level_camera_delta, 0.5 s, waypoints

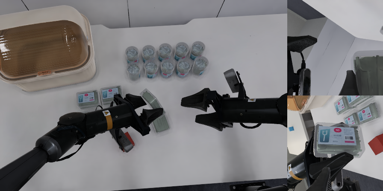R 134 579 170, -82 55 16, 51 83 -21, 97. L 25 615 191, 84 40 36, -52 47 71, 56. Camera 845, 0 94 34, 100 0 0

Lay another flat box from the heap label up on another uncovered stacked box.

R462482504500495519499 L488488488513515503495
